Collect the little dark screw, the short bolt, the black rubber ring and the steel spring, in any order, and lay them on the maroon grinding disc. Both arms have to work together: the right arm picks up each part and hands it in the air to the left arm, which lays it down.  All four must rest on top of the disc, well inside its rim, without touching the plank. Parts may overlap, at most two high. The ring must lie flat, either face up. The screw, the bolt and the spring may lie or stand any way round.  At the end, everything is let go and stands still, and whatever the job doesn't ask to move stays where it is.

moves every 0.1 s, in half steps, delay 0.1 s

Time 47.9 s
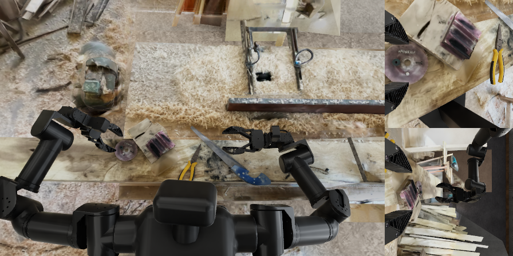C571 R533781336400500500500500600059e616753259 L426793336550585482466500406059e371734265

hold
hold
hold
hold
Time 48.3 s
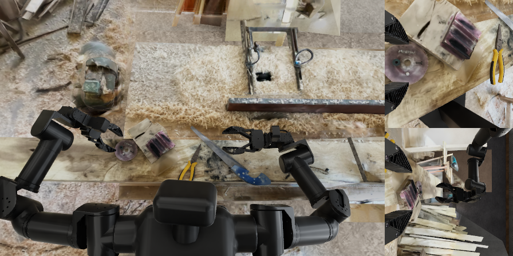C571 R533781336400500500500500600059e616753259 L426793336550585482466500406059e371734265

done
